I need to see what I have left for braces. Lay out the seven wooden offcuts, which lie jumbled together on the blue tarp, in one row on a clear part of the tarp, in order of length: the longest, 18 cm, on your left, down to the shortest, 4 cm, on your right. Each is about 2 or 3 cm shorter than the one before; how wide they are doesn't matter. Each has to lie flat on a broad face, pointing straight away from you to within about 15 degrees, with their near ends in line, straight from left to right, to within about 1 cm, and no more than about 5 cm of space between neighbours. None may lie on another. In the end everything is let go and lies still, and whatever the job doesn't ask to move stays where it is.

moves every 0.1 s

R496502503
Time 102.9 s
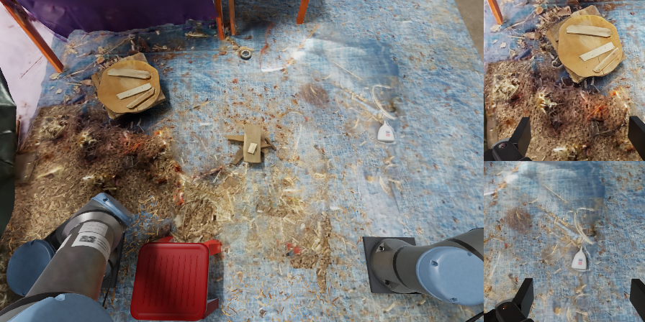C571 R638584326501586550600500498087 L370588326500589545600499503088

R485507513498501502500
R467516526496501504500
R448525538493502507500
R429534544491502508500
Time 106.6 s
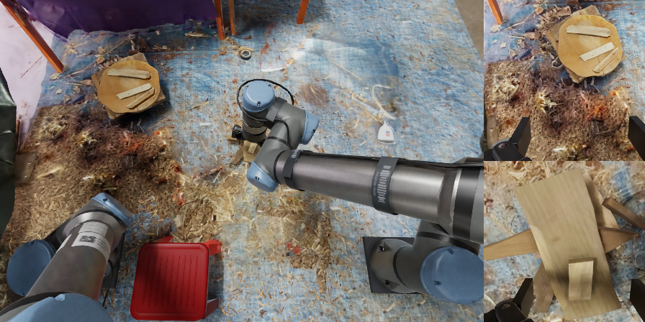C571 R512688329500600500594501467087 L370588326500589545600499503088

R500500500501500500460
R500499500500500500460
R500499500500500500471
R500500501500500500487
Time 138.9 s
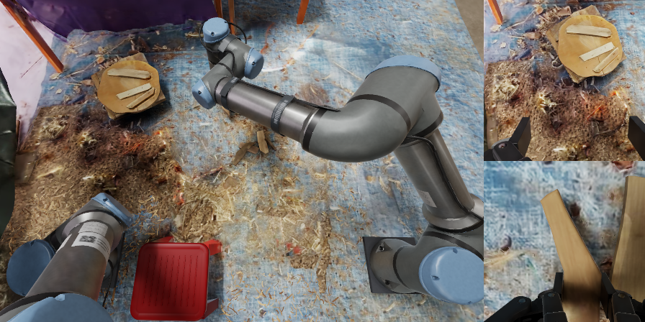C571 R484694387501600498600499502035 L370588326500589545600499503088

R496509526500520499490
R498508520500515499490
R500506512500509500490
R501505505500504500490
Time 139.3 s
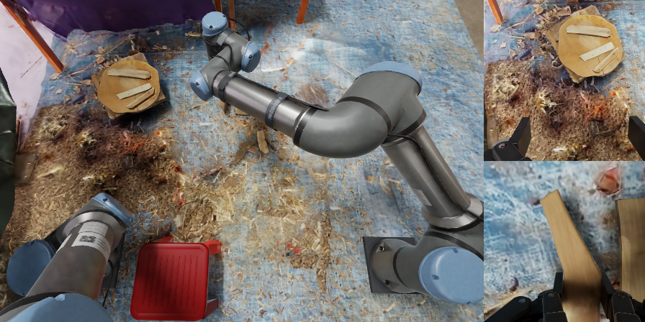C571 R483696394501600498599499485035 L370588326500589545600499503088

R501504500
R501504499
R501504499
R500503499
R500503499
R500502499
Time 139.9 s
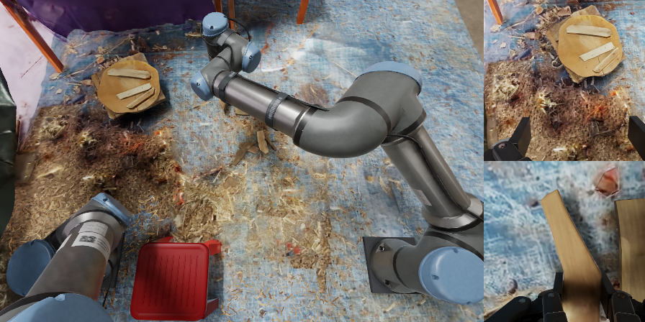C571 R484696394501600498599499484035 L370588326500589545600499503088

hold
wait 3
R500506500499500500490
R500511500
R500512500
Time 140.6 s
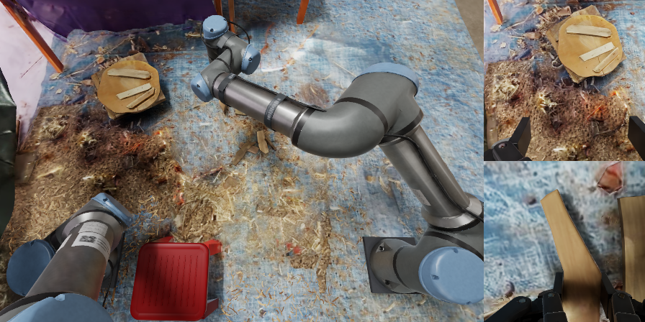C571 R483699393501600497599499484035 L370588326500589545600499503088

R500508502
R501508501
R501507501
R501504501
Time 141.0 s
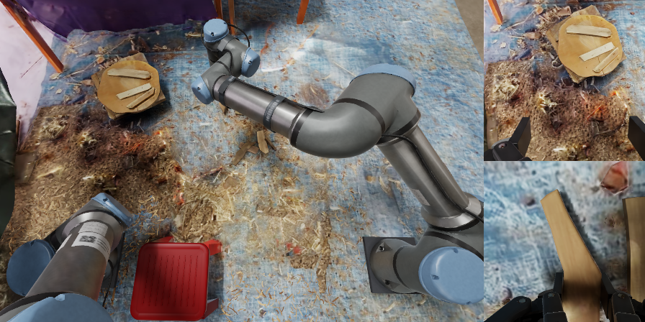C571 R483701394501600497599499484035 L370588326500589545600499503088

R501503501499500500514
R501501501499500500511
R501500501499500500511
R501499501500500500506
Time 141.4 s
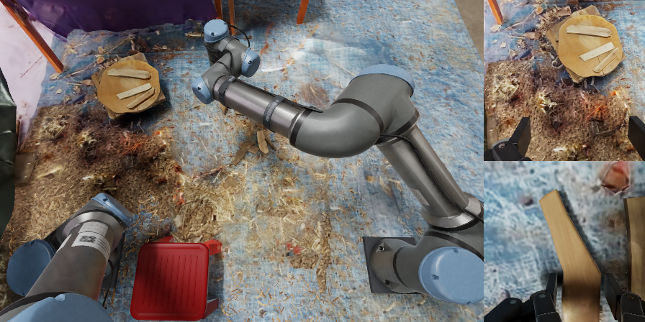C571 R484702394501600496599499484046 L370588326500589545600499503088

R501494501
R500489501
R500483501
R499480502
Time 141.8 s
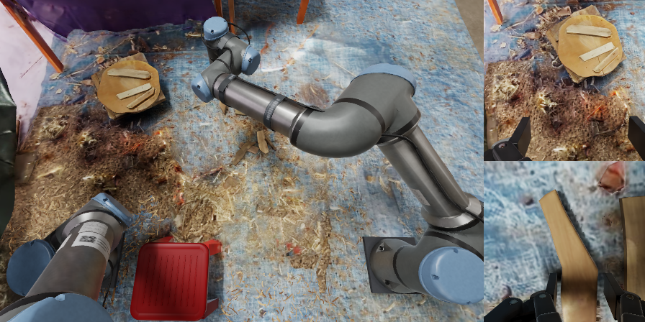C571 R484700393501600496599498484046 L370588326500589545600499503088

R499484501
R499485501501500500506
R500484501501500500506
R499486501500500500505
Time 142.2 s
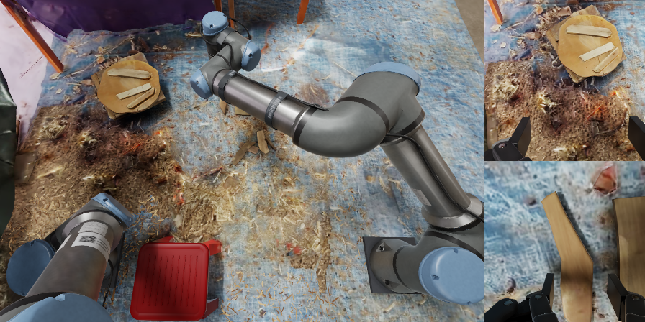C571 R484695394501600496599498484052 L370588326500589545600499503088

R499491501
R498496501
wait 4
R500499497500501500500
R498499489501503500500
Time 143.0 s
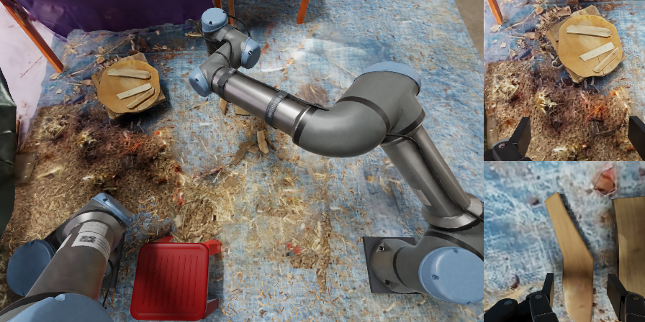C571 R484694393501600496599498483051 L370588326500589545600499503088

R495498477502506500500
R492494465503509500500
R494494455503512499500
R497494445503514499500
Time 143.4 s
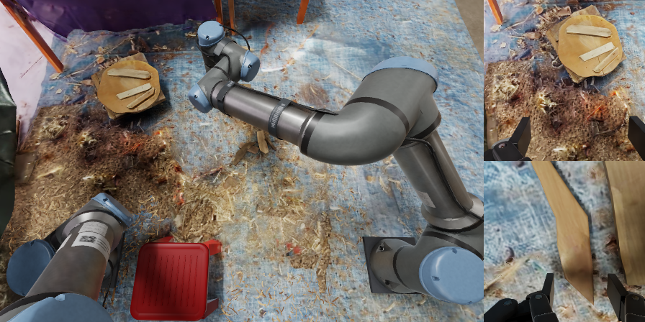C571 R482694380502600499596498472051 L370588326500589545600499503088

R501494438504515500500
R508495433504516500500
R514495430504516500500
R520496431504517501500
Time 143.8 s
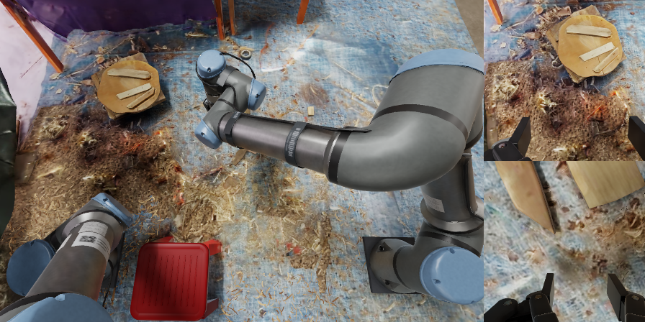C571 R486693356503600503588499453051 L370588326500589545600499503088

R525497433504516501500
R529499439504515501500
R530499445504513501500
R528499455503511502500
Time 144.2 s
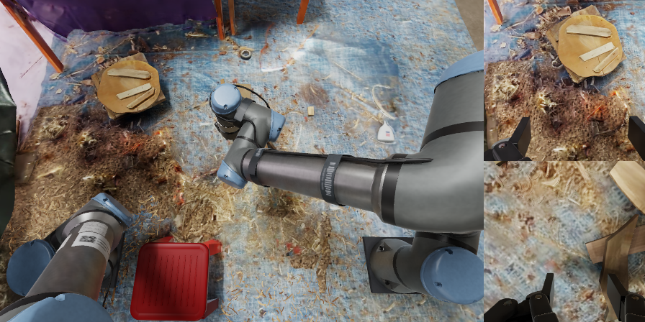C571 R495693336502600507579502439051 L370588326500589545600499503088

R522498466502508502500
R514499480501505501500
R506499491
R501498498
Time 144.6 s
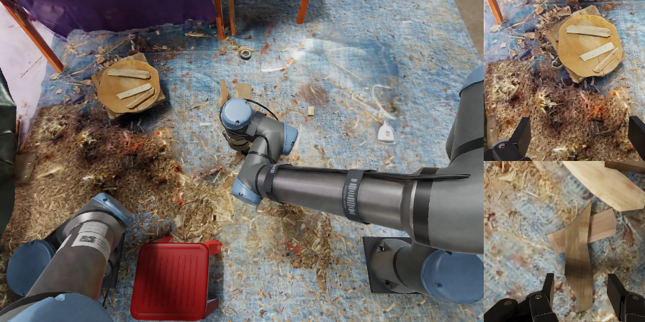C571 R501693327502600508574504433051 L370588326500589545600499503088

R499498500
R499498500
R499498500
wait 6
R500507501
R501521502500500499500
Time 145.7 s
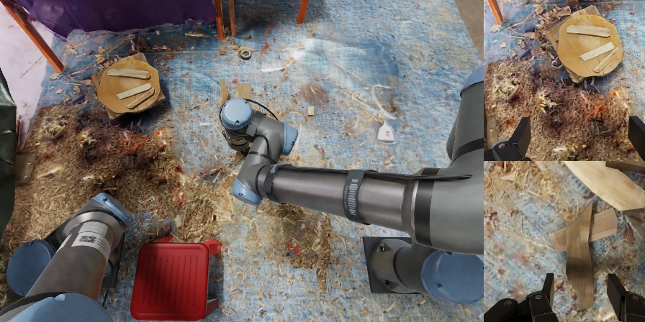C571 R501694327501600509574505433051 L370588326500589545600499503088

R502528502
R503521501
R503509500
R502503500
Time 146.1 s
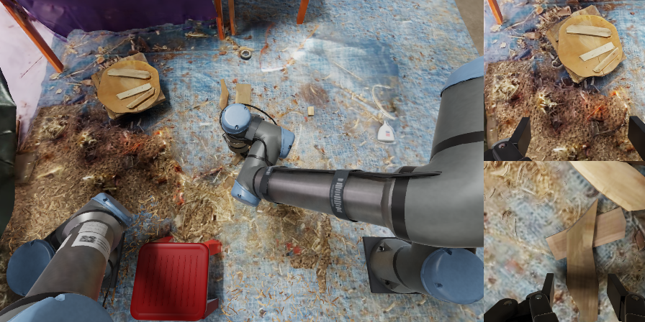C571 R501699327502600509574504433051 L370588326500589545600499503088

R502503500
R502503500
R502503500
R501502500
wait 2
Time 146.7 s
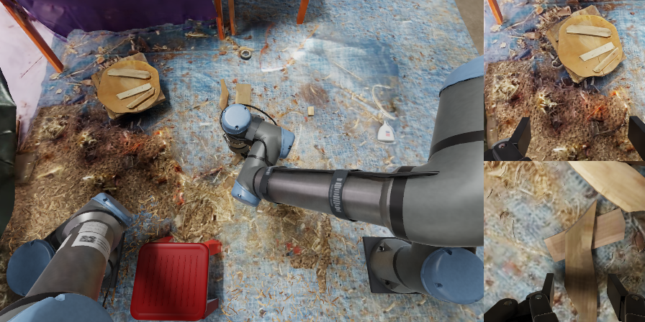C571 R501700327502600508574504433051 L370588326500589545600499503088

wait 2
R500503500
R500506501
R500506501
R501504500
R500502500500500499460
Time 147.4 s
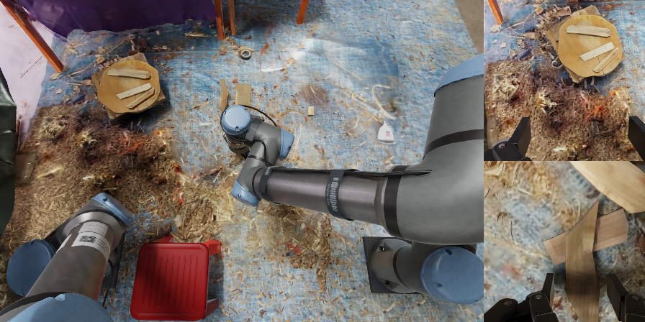C571 R501702327503600508574504433050 L370588326500589545600499503088

R500501500500500499460
R500500500500500500460
R499499499500500500466
R499499499500500500466
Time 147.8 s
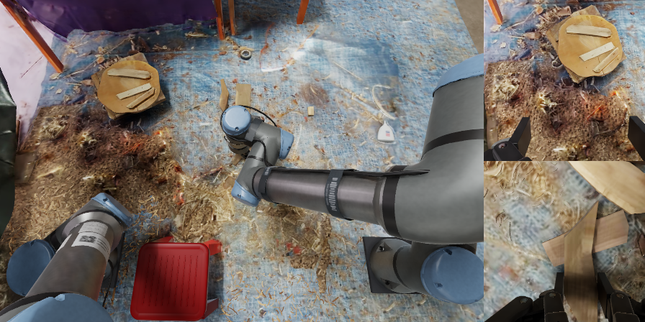C571 R502702327503600508574503433033 L370588326500589545600499503088

R500499500499500500466
R499497500
R499495500
R499490500
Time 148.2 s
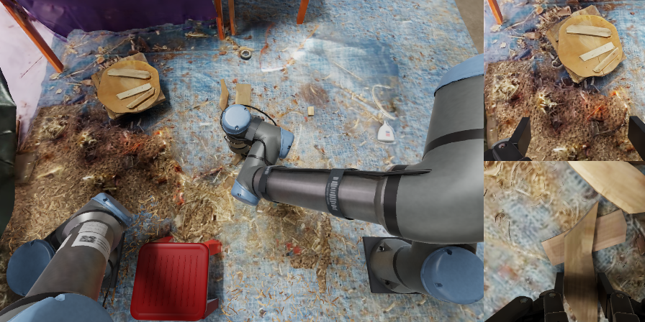C571 R502701327503600508574503433033 L370588326500589545600499503088

R499485500
R499482500
R499481500
R499484500
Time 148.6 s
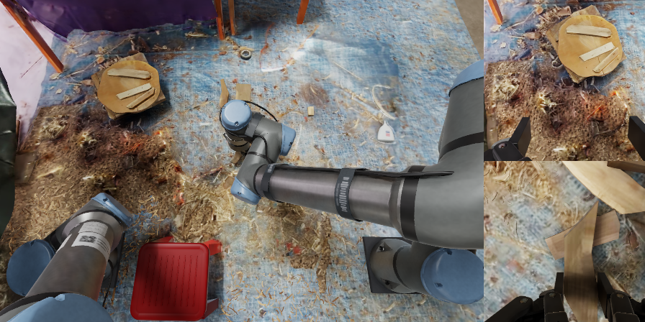C571 R502697327503600508574503433033 L370588326500589545600499503088

R499490500
R499496500
R499498500
R499498500
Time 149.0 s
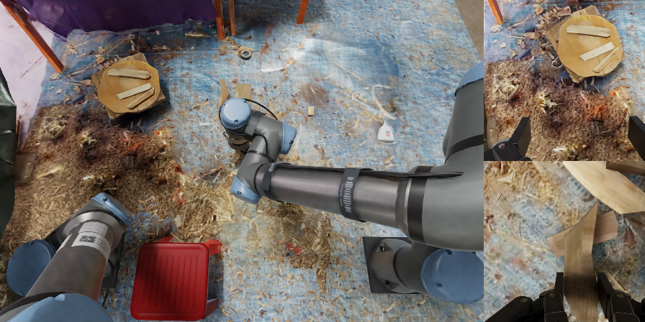C571 R502694327503600508574503433033 L370588326500589545600499503088

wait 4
R500500503
R501500510500497500490
R503501521499493499490
R506503532498489499490
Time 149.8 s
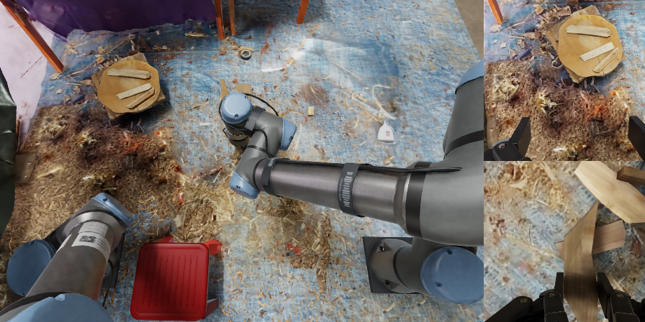C571 R501693330502600508576503435033 L370588326500589545600499503088

R508504541497486499490
R511505548497484499490
R515505554497482499490
R519506558497481500490
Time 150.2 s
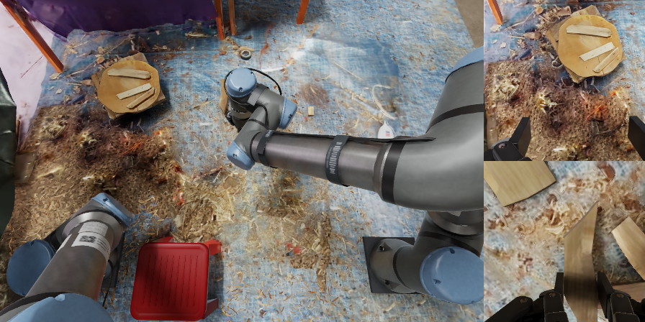C571 R504694347502600505587500451033 L370588326500589545600499503088

R522506559497480500490
R525506559497481500490
R527506557497481501490
R529506553497483501490
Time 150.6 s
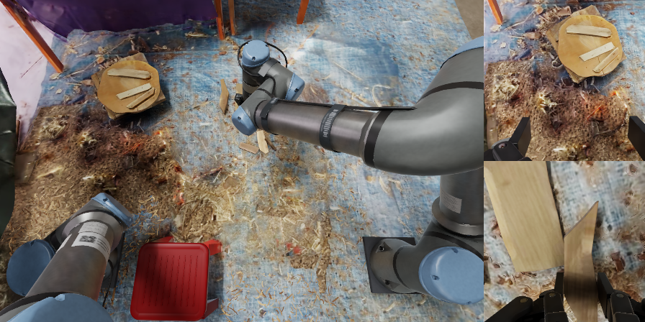C571 R514695371500600501597500477033 L370588326500589545600499503088

R527506546498484501490
R525506538498487501490
R520505529499490501490
R513505518499494500490
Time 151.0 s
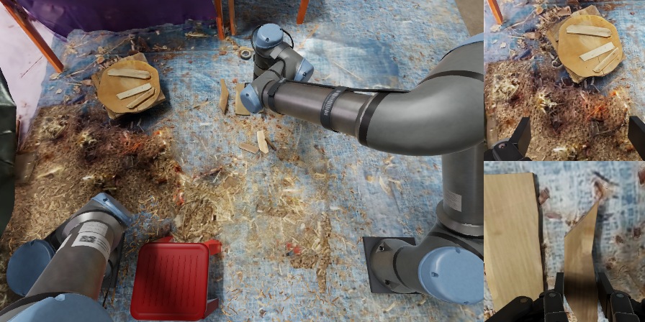C571 R522696384499600499600501493033 L370588326500589545600499503088

R506503507
R503504502
R502503500
R502503500
R502503500
R502503500
R502502500
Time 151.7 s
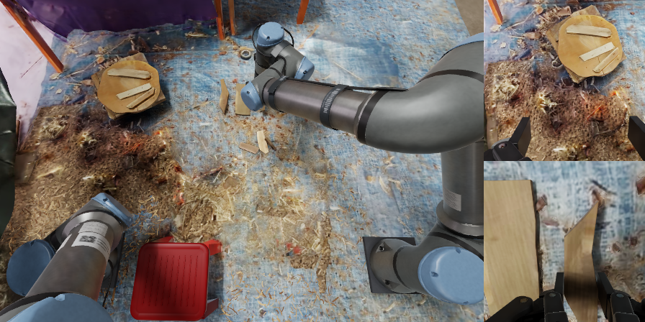C571 R522697386499600499600501494033 L370588326500589545600499503088

R501502500
hold
hold
hold
